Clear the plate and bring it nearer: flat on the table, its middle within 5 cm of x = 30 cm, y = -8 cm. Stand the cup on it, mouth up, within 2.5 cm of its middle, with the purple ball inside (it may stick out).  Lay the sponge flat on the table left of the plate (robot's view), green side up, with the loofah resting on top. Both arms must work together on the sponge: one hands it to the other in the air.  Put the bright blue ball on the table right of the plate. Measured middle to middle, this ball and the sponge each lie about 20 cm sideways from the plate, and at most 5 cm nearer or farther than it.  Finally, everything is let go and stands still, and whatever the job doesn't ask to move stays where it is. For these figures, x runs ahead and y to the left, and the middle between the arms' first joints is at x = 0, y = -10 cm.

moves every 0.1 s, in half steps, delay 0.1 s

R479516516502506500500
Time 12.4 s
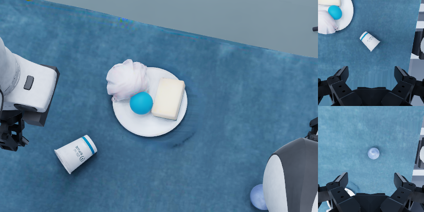C569 R564671285499600502481502402085e541590167 L439673309500600501482501402085e419589192

R459532530502510498500
R443544540502514498500
R430558546500516500500
R426564549500518500500
R430564548500520500500
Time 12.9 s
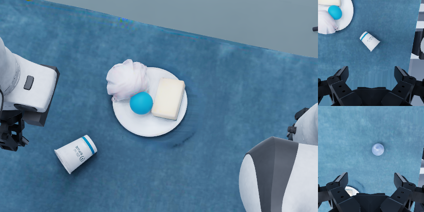C569 R557675290502600505476505403085e541588170 L439673309500600501482501402085e419589192

R430564548500520500500
R428564549500520500500
R432562548500520502500
R430562548500520502500
R428562551500520502500
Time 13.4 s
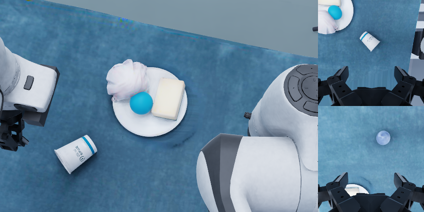C569 R545685299504600507466508406085e540584181 L439673309500600501482501402085e419589192

R429558553500520500500
R425558555500520502500
R426558557500520502500
R432558556500520500500
R434560558500520500500
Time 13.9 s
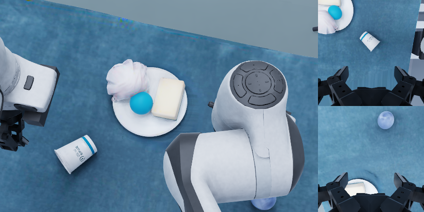C569 R533694307505599509457511411085e540582194 L439673309500600501482501402085e419589192

R436562559500520498500
R440560559500518498500
R438562559500518498500
R435562562502520500500
R437562561502520500500
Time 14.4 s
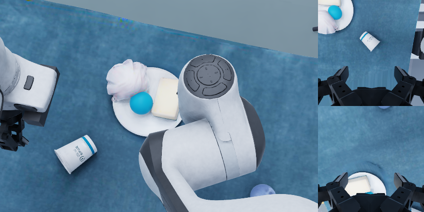C569 R521703316507599511448513416085e540582209 L439673309500600501482501402085e419589192

R435562562502520500500
R433564562502520500500
R434562560500518502500
R430566560500518502500
R426568561502518502500
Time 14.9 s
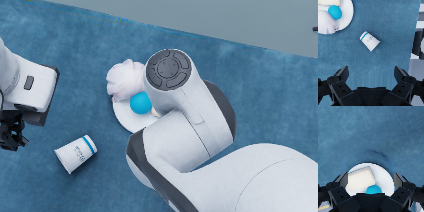C569 R510711325510599513439517422085e542585226 L439673309500600501482501402085e419589192

R426566559502518502500
R426568559502518502500
R430566560502520500500
R438564559502518500500
R454552546500514498500
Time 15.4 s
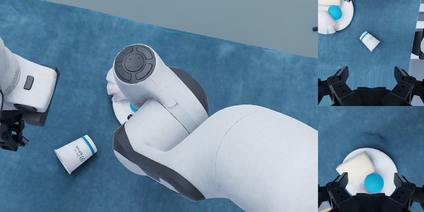C569 R497720334510598515431518430085e541591242 L439673309500600501482501402085e419589192

R463548540500512498500
R472540536499512496500
R476536531501512494500
R479532527501510494500
R482530522499508494500
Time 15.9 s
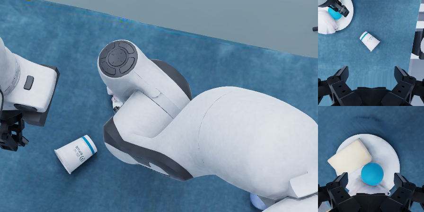C569 R490726340510598516427518434085e538597251 L439673309500600501482501402085e419589192

R485528519499508494500
R489526518499506494500
R491526518499506494500
R491526516499506494500
R493524516498506492500
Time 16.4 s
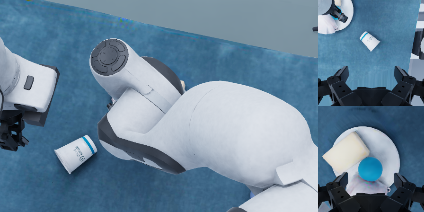C569 R486728342510598516425518436085e537600254 L439673309500600501482501402085e419589192

R496520511498506492500
R500516508499504494500e482514512
R503514506499504494500
R505514503499504494500
R502512502
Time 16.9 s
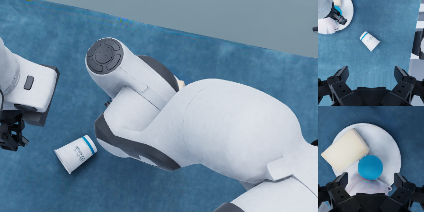C569 R485730343512598517425520437085e535601255 L439673309500600501482501402085e419589192

R500512502
R500512502
R502512502
R502512502
R502512500
R500512500
R500512500
R500512500
R502512500
R502512502
R502512502
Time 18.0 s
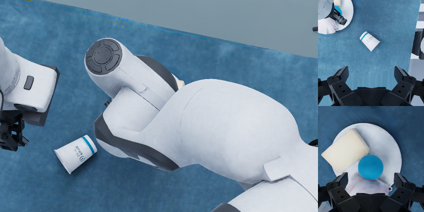C569 R485730344512598517424520438085e534602255 L439673309500600501482501402085e419589192

R502510502
R502508500
R500508500
R500508500
R500506500
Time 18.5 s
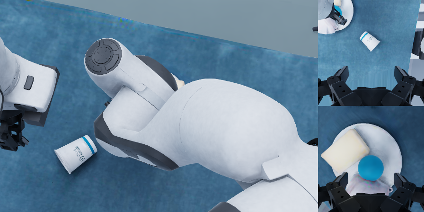C569 R486730344513598517424520438085e534602256 L439673309500600501482501402085e419589192

R502506500
R502506500
R502506500
R502506500
R503518504
R505530505
R506538509
R504538509
R502534512
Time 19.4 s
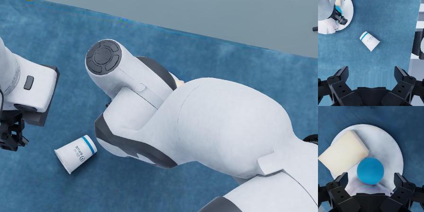C569 R487734344514598515424520439085e534604257 L439673309500600501482501402085e419589192

R498522513
R498518513
R496516513e485508505
R498518513e482508503
R496520511
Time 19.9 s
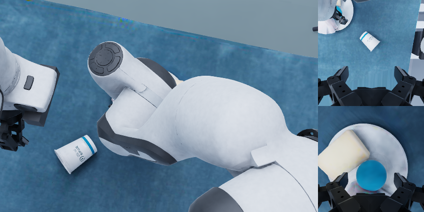C569 R488738345515598514424521439085e533606260 L439673309500600501482501402085e419589192

R493518507
R491512506501498506500
R493508505501498506500
R493504505501498506500
R493502505501498506500
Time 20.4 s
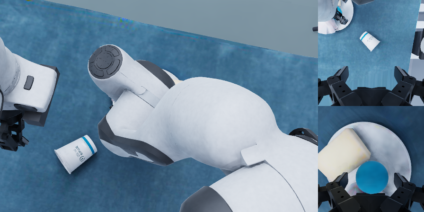C569 R488740345516598515424522439085e531607260 L439673309500600501482501402085e419589192

R493502505501498506500
R493502505501498506500
R493502503501498506500
R493502503501498506500
R494504501
R496504501
R496502501
R496502501
R496502501
R496502501
R496502501
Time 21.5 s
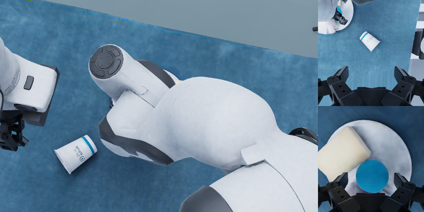C569 R488740346515598516424522439085e531607260 L439673309500600501482501402085e419589192

hold
hold
hold
hold
hold
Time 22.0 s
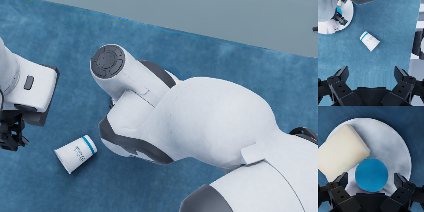C569 R487741346513598516424520438085e531608261 L439673309500600501482501402085e419589192

hold
R502498498500500500460
R502498498500500500460
R502498498500500500460
R502498498500500500460
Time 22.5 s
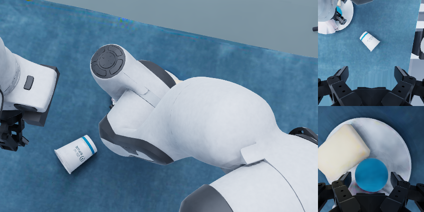C569 R487741346513598516424520438073e531608261 L439673309500600501482501402085e419589192

R502498498500500500460
R502498498500500500460
R502500498500500500460
R502498498500500500460
R502498498500500500460
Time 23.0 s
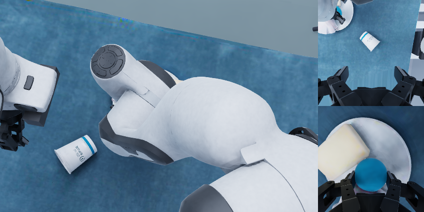C569 R487741346513598516424520438053e531607260 L439673309500600501482501402085e419589192

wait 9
R498478480
R495460462
R496436450
R499416441498498500490
R505422450
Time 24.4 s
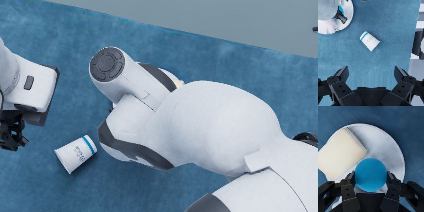C569 R486737342513598516424520438053e532604257 L439673309500600501482501402085e419589192

R529438441496494499490 L502524500500490500500
R552458433493492497490 L506548501500478500500
R563472425491488498490 L508566500500470500500
R568482421492486500490 L511584502498466500500
R566486420492486502490 L511590502498462500500
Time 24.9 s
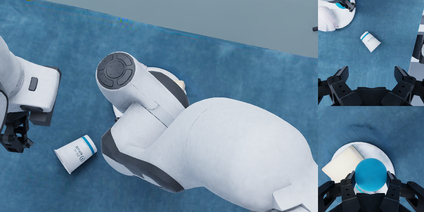C569 R492728332512598513427518434053e536595247 L439677309500600501490501401085e419588193

R562488421494486503490 L509592502500460500500
R562490421494484503490 L509592502500460500500
R562488421494484503490 L508592500500458500500
R560488421494484503490 L508590500500460500500
R560486423496484503490 L507590503500458500500
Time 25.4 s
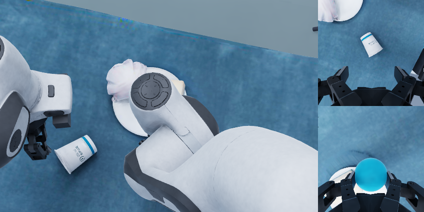C569 R505728318509599509433512426053e540589236 L441693310499600501512501401085e422586200

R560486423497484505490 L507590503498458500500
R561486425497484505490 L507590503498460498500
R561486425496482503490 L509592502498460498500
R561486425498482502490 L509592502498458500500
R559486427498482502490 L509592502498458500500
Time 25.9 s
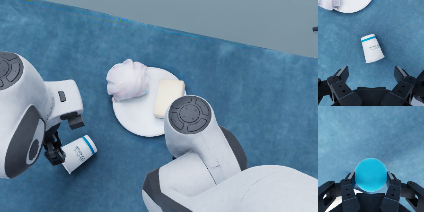C569 R517728304505600505440507420053e542584225 L443707310500600500535500406085e426583210

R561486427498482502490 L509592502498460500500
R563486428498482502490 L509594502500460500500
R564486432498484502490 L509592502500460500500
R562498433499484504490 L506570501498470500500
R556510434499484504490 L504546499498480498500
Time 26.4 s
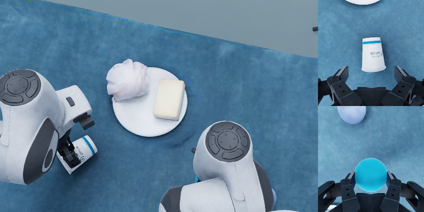C569 R529728290502600501449502414053e542582212 L444722310499600500556501417085e429581225

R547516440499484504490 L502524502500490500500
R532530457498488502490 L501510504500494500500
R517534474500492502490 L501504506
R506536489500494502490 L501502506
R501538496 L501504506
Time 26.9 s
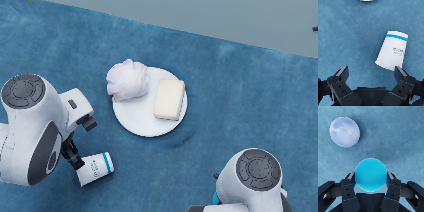C569 R538732280501600500454501411053e544581208 L444726310499600499559500420085e430581230

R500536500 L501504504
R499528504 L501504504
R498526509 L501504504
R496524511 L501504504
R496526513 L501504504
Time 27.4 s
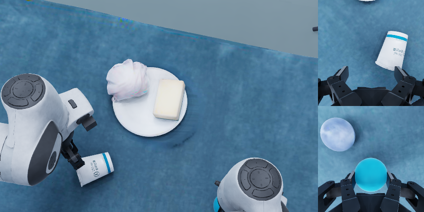C569 R539737277500600500455500411053e544582214 L444726310499600499560500420085e430581230

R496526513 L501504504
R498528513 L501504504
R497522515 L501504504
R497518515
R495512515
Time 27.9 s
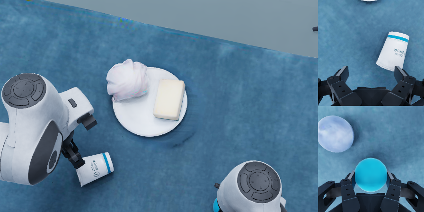C569 R539740277500600500457500410053e545582218 L444726310499600499561500421085e430581231

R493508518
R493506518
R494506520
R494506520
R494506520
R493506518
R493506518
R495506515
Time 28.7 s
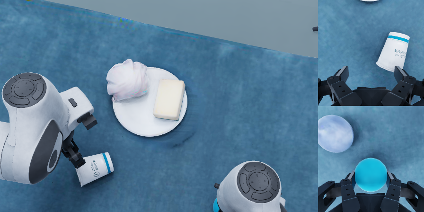C569 R539741277500600500457500410053e545583219 L444726311499600499561500421085e430581232

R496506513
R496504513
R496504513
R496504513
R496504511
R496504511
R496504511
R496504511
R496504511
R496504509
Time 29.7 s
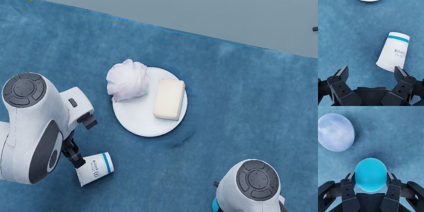C569 R539741278500600500457500410053e545583220 L444726311499600499561500421085e430581232

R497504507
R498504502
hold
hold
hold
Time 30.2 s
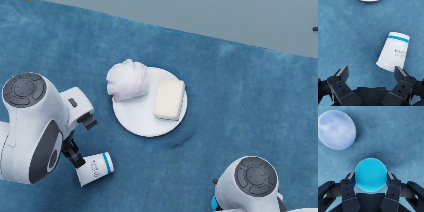C569 R538741279500600500456500410053e545583222 L444726311499600499561500421085e430581231

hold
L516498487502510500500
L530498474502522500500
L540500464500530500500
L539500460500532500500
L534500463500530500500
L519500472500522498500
